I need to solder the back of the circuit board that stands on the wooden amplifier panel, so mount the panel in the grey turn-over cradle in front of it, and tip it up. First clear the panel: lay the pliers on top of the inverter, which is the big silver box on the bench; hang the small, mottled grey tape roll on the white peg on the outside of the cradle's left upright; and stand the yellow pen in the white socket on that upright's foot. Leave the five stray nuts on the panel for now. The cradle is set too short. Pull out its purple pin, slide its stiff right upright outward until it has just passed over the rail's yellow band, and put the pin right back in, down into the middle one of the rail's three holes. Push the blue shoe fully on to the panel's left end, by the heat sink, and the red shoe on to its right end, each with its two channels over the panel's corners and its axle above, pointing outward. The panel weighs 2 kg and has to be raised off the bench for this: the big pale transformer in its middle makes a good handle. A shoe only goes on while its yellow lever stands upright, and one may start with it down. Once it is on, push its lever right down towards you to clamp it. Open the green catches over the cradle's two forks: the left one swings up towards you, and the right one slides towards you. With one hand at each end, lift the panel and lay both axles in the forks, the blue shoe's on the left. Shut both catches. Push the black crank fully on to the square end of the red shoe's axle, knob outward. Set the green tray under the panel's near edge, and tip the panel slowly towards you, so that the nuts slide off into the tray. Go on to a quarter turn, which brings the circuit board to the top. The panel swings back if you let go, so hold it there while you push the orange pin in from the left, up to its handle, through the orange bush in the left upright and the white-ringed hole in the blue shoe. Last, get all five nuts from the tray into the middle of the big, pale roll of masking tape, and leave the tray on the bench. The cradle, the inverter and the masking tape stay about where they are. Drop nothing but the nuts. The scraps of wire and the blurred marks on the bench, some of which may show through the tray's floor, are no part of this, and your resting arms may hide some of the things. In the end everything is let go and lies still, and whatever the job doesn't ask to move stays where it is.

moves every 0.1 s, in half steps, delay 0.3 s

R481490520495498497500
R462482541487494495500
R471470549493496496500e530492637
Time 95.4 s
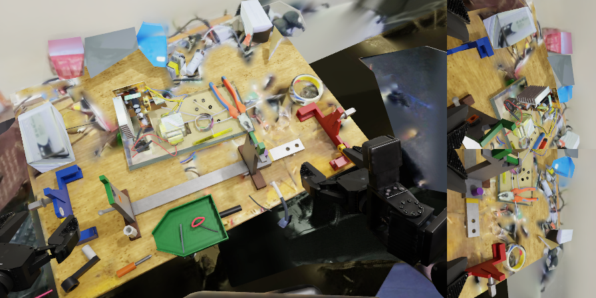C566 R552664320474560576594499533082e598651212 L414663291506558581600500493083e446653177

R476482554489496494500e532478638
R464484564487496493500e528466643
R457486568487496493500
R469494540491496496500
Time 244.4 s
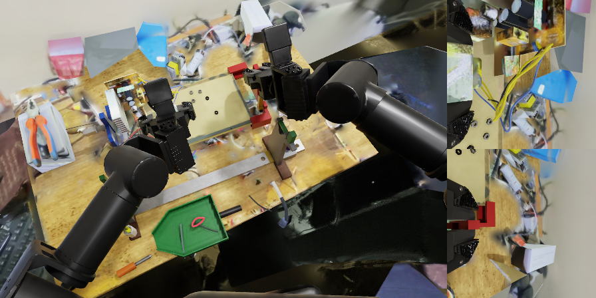C566 R520676384476564573594497533012e598619285 L460689363475564573594498535065e433640244

R481498492
R489500496
R485500495
R481500494
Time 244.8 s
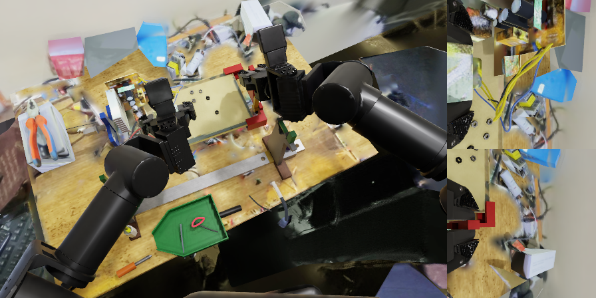C566 R517676383475564572594498534012e597619286 L460689364475564573594498534065e433640244

R487500495
R489500496
R487500495
R483500494
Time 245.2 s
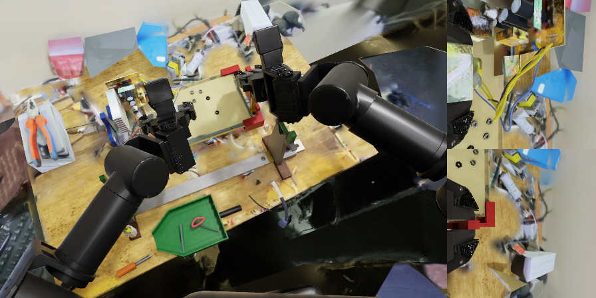C566 R515676383475564572594498534012e596620286 L460689363475564573594498534065e433640244

R487498495
R487498495
R485500495
R481500494
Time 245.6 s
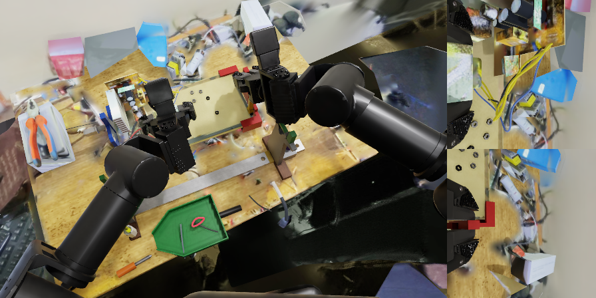C566 R514676382475564572594498534012e595620286 L460689363475564573594498534065e433640244

R485498495
R491498496
R491498496
R491498496
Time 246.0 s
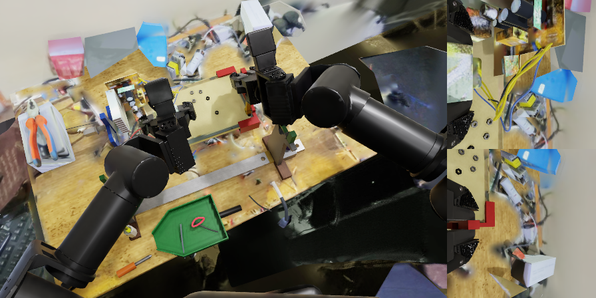C566 R512676382476564573594497534012e594621286 L460689363475564573594498534066e433640244

R491498496
R493500496
R493500496
R493498496
R493498496
R493500496500498502525
R493500496500498502525
R497500497500500500521
R504506499500500500509 L502494502
R500500500 L500500500500500500490
R500500500 L500500500
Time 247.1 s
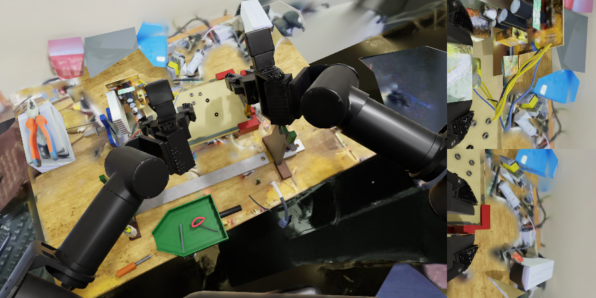C566 R510675381474564573594499535030e593621286 L460690363474564572594499534065e433640244

hold
R504506499
R508508500 L499492504
R508508500 L499490506
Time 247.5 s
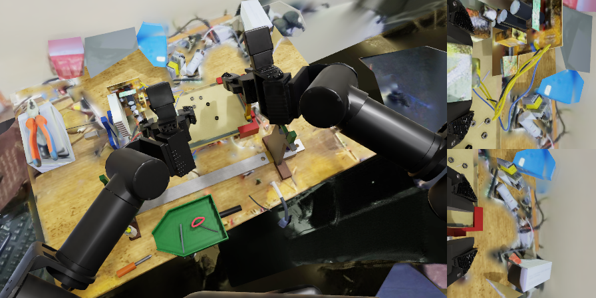C566 R509674381473563573594499535035e593621286 L460692362474565571594499534065e433640244

R506506499 L499492506
R506506499 L501492506
R504504501 L501492506
R504504501 L501492504
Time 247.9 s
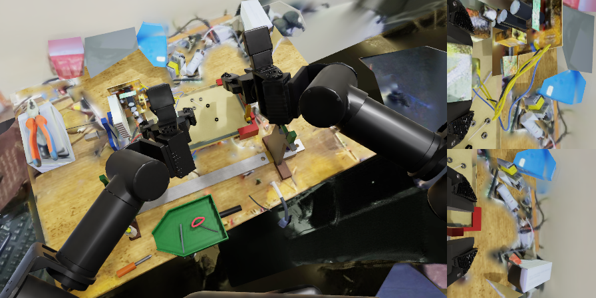C566 R509674381474563573594499535035e593621286 L460693361474565571594500534065e433640244

R502504500 L501492504
L501492504
L501492504
L501492504
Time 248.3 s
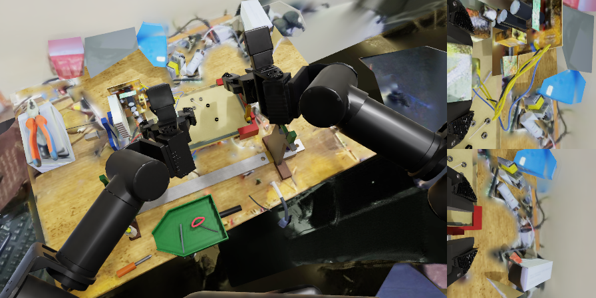C566 R509674381474564573594499535035e593621286 L460692361474565571594499534065e433640244

L501492504
L501494504
L501494504
L499496504
L500496502
L498496502
R505488485 L499502504502500502490
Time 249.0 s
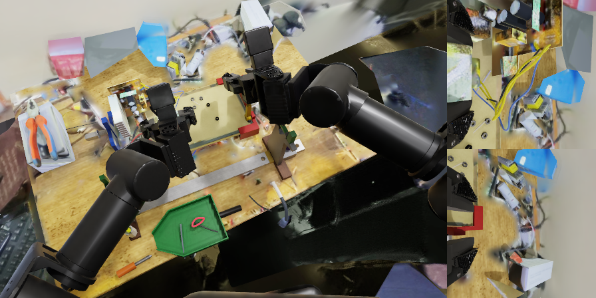C566 R510675381474564573594499535035e593621286 L460692362475565572594499534065e433640244

R509480475 L499508506503500503490
R507478479 L499512504
R504480482 L500512500
R505482485 L500512498
R505484487 L500512498
R504488489 L500510498
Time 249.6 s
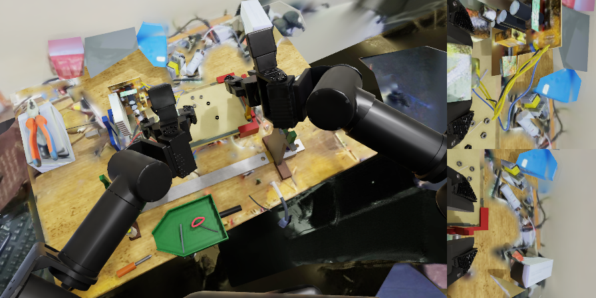C566 R511672377474564572594499535035e596620285 L460692363474563573594499534065e434640244

R504490491 L499510496
R504490491 L498510498500500502490
R503492495 L498510498e491492504
R502496498 L498512498e491492504
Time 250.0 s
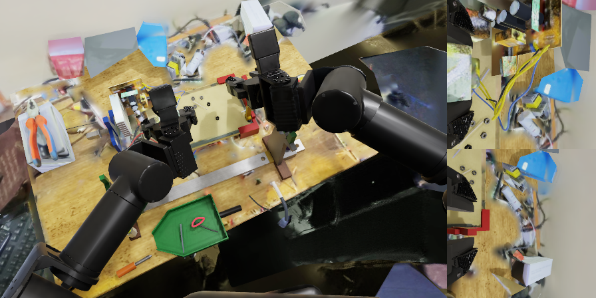C566 R512670375474564572594499535035e598620285 L461693363474563573594499534065e434641244

L496516499
L497516497
L497516495
L497514493
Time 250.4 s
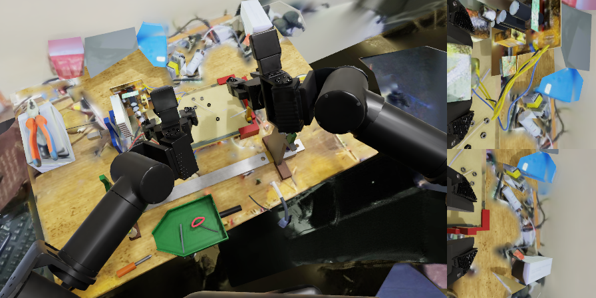C566 R512669374474564573594499535035e599620284 L461694363474562574594500534065e433640244

L497514493
L497514493
L497514493
L497514493
L497514493
L497514493
L499512494
L499512494
R500504498497492497495 L499512496
R501508496491484492495 L499512496
R506512501487478485488 L499512494
R506514501485472483490 L499512494
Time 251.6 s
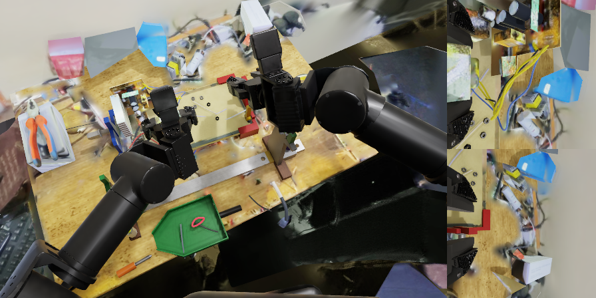C566 R512669373473564572593499536035e599619285 L461694363473562574594500534065e433640245

R506516501485470483485 L499512494
R508520502485470484489 L499512494
R508522500485470484487 L499512494
R508522500485470484491 L499512494
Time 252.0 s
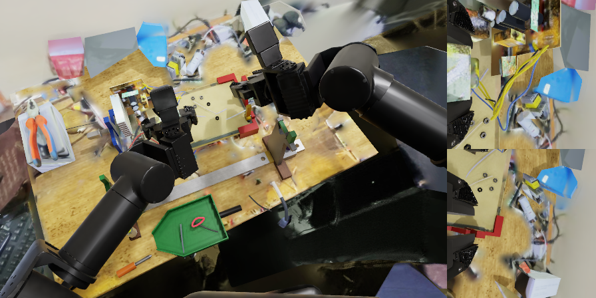C566 R512672372468574559585495553024e598613289 L461694364473562574594500534065e433640245

R506520499486470487487 L499512494
R508518500488474489491 L499512494
R508514500491482492500 L499512494
R506512501493482494500 L499512494
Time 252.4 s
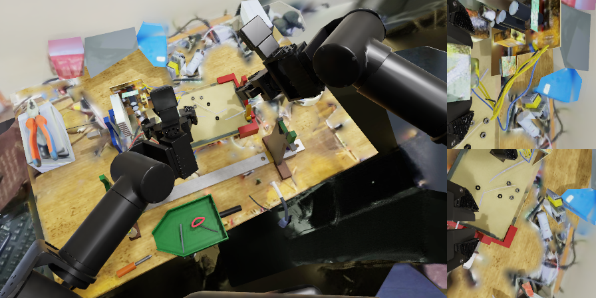C566 R513676371463583542569494572007e593605294 L461694364473562574594500534065e433640245

R504514499491478494500 L499512494
R506512501491478494500 L499512494
R506510501493478494500 L499512494
R508510502493478494500 L499512494
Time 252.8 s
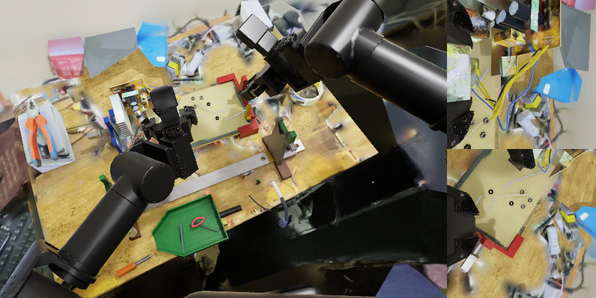C566 R514679370461587530556497583000e590600296 L461694364473562574594500534065e433640245

R503508503495488497500 L499512494
R503502505 L499512494
L499512494
L499512494
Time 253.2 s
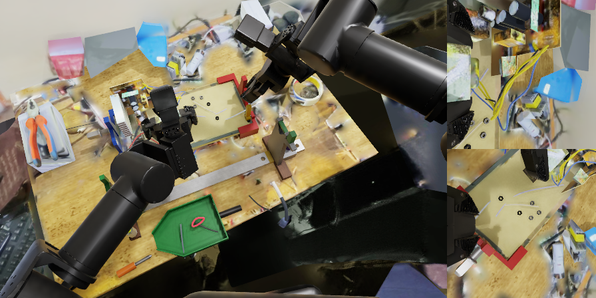C566 R514682369460590518543501590000e586597298 L461694364473562574594500534065e433640245

L499512494
L499512494
L499512494
L499512494
R498520500 L499512494498500500518
R496540499 L499512494498500500518
R502534480498496498500 L500512492498500500515
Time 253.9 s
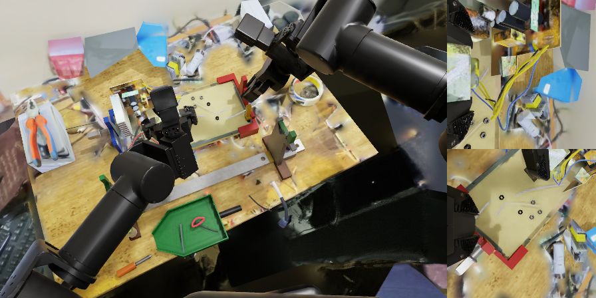C566 R515682370461590518542501591000e585597298 L461694364473562574594500534065e433640245

R511514468497494497500 L501524484493502503508
R512502462494492499500 L500528482493502503500
R513502460494490499500 L500528482493500503500
R511506459493488496500 L500528482493500503500
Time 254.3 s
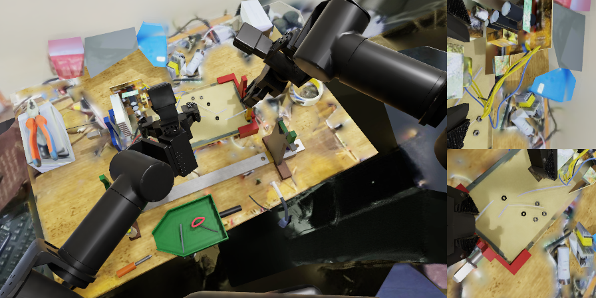C566 R515686368461591517541501591000e585598298 L460692365474561575594498535081e433639245

R512512462489484494500 L502528482494502501500
R512520462487482493500 L500530482494502501500
R514530462486482491500 L500530482493500503500
R514538464486482491500 L500528482493500503500e494496501
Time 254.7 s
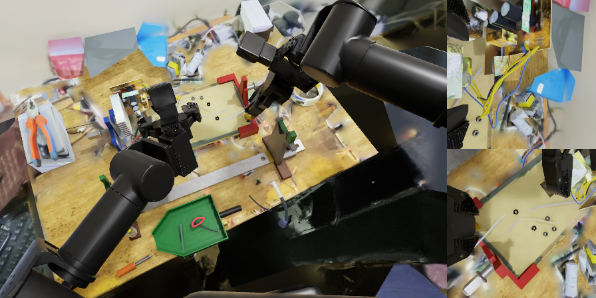C566 R517686361461592510534504594000e589597297 L460691365473560575594498535082e433639245

R512538472486482491500 L502528482493502503500e491494502
R510536482488484491500 L506508462493502503500
R508534490490486492500 L513488441494500501500
R507524495495492495500 L514498452494502501500
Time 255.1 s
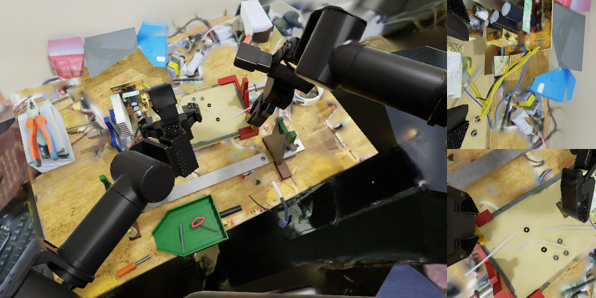C566 R519691354466594496521512597000e586597298 L461691365474560575594498535082e432639245

R507514497 L507498448489512502500
R510514494 L500488434485520503500
R510514494 L495492450489516502500
R510484494 L488498459487522501489
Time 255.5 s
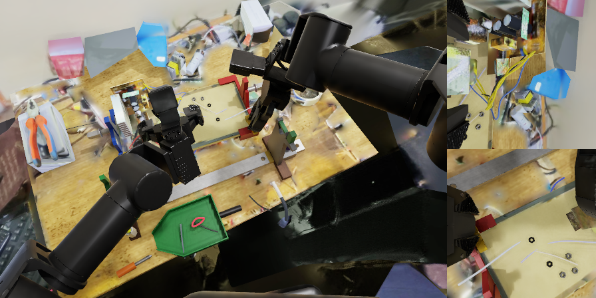C566 R519695353469594489513516598000e580597299 L463685359475561575594498533082e428638242

R510454494 L483500453483532502489
R503458497 L478502469489520504491
R496452499502502500500 L482502470491516502489
R502440492502506500500e527482498 L488504459489524502492
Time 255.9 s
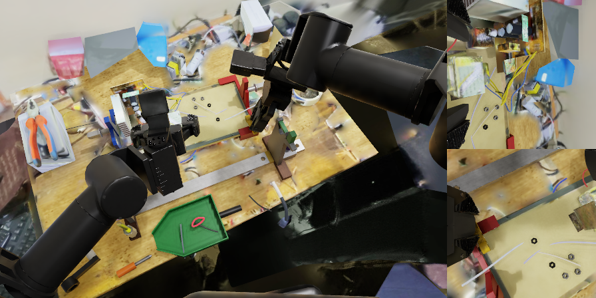C566 R520693352471595488513516598000e581596299 L462680351487565575598499518078e418635238

R500424498504506501500e531476497 L474494460491524504494
R500424492503508503500 L474492458489524502491
R501424488505510503500 L475492454489526502493
R506424491508512502500 L473490455491524502495
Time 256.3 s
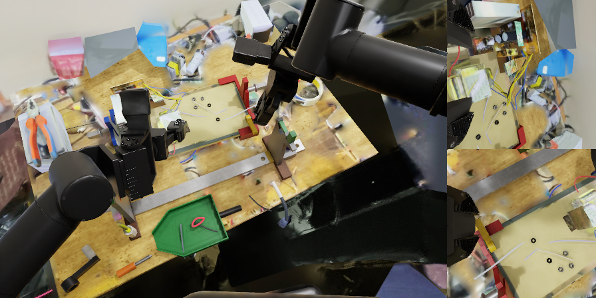C566 R522682352471595490516515597000e586591299 L459675347498567574600500503066e408628235

R511418480509518504500 L468484448491530502491
R520412472511526504500 L464476441491536502492e444430455
R526434467513528505500 L453472441493534503487e447426450
R522462464513526507500 L456476439493532503491
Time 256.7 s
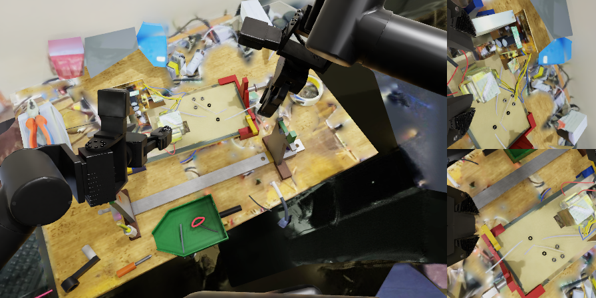C566 R523667349470595497526512596000e593586297 L456669340513569571599499483058e398619230

R516486473507516506500 L467496454493520503494
R517492477509518508500e544514475 L466494458496520501491
R522496472512528509500e559508462 L467488444496530499492
R524500485509520504500 L464496459496518501495
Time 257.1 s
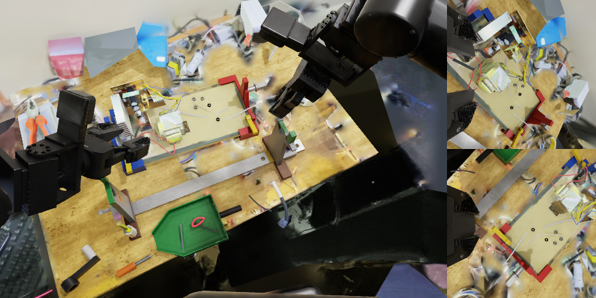C566 R529656343468594511544504590000e604589292 L450659331530570565592498460046e389605221

R513496486505514505500 L466498460496518501491
R508486483507518508500 L467494446498530498492
R510492492505512503500e529486480 L453494443500532498493
R503498497e512484492 L456504439498532498500
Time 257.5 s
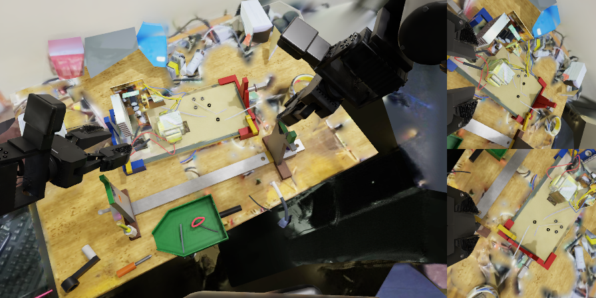C566 R532656339466592522556501583000e613591287 L445653323542568559583498444038e385598212

L457514444499532496500
L459522452499528496500
L468528467497514497500
L475530472499512496500
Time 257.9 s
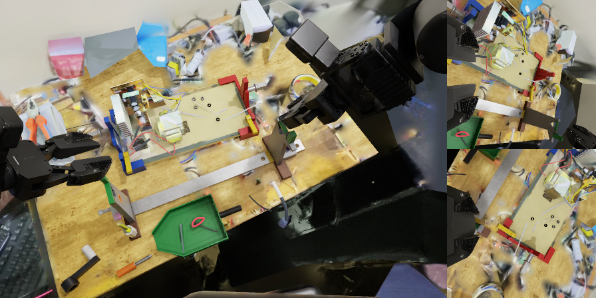C566 R534654337466590526562500579000e617589284 L440647314559564549564499423031e383591203

L478530471499514496500
L473536472497512497500
Re504484499 L480530477497510497500
Re504482499 L485528484495504497500
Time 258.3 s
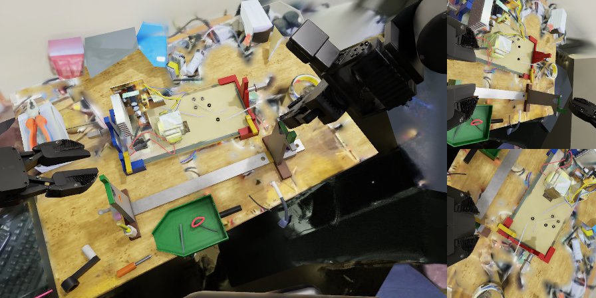C566 R534654337466590526562500579000e617589284 L436647308569560541551501414030e383589200

L489526485495502497500
L487528485497504497500
L485530484497504497500
L487532485494504499500
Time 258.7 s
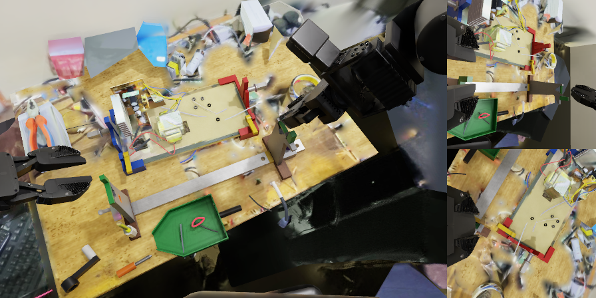C566 R534654337466590526562500579000e618587284 L434649306573558536543502410031e383590200

L487530483494506499500
L490526488
L490524492494496499500
L493520492494496499500
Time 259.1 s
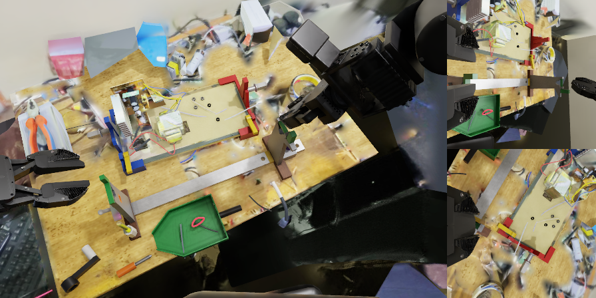C566 R534654337466590526562500579000e618587284 L433650304576556533538503407030e383591200

L491520492494496499500
L493520492494496499500
L491522492492496500500
L491520492492496500500
